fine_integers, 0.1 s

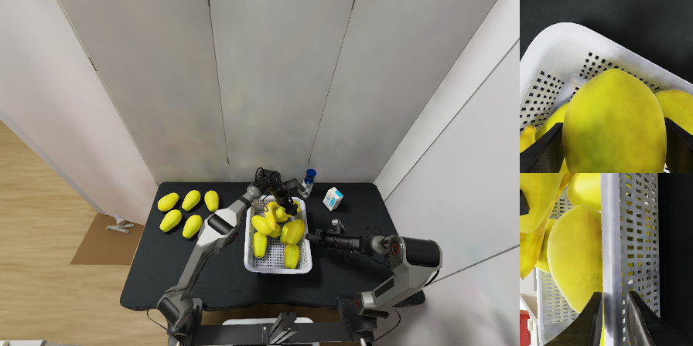R 260 -166 104, 38 77 -52, -3 -55 -83, 14. L 377 -93 148, -3 -44 -90, -89 -39 22, 67. Camera -125 70 977, 64 -3 -76, -2 -100 3
26018,-16616,10357,-21300,2595,-3961,1417,37652,-9271,14822,23120,-14361,2960,6671

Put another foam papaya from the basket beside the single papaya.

26006,-16771,10171,-21381,2726,-3921,548,37673,-6097,20052,22783,-14422,4022,4540
